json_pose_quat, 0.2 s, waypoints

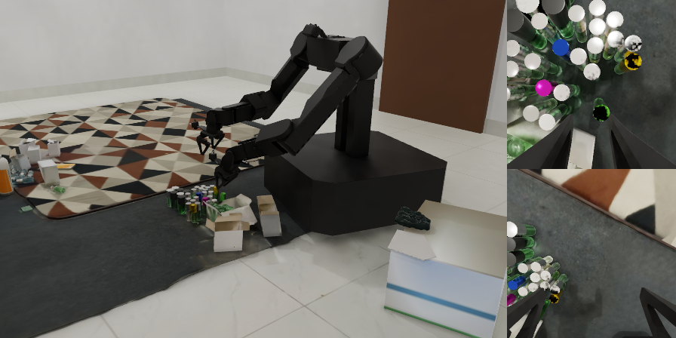R 426 -344 214, 18 -18 -97, -71 -71 0, 99. L 431 -126 121, 26 -34 -90, -82 -58 -2, 37. Camera 954 1681 879, -33 -88 -34, -94 35 0
{"right": {"position": [0.426, -0.344, 0.214], "rotation": [0.048, 0.916, -0.380, 0.119], "gripper": 0.099}, "left": {"position": [0.431, -0.126, 0.121], "rotation": [0.092, 0.865, -0.450, 0.201], "gripper": 0.037}}

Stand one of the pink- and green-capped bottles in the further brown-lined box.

{"left": {"position": [0.422, -0.132, 0.104], "rotation": [0.096, 0.865, -0.452, 0.196]}}
